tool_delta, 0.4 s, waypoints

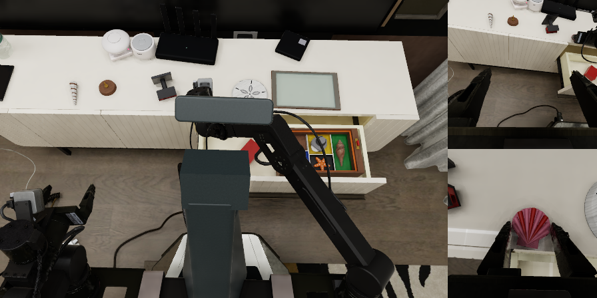R -47 901 504, -3 64 77, 100 0 4, 52. L -338 693 167, 3 41 91, 99 -14 3, 101. Camera 1069, 1 93 36, 100 -1 0

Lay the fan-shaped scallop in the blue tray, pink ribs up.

R531520462509499489494 L500500500500500500500
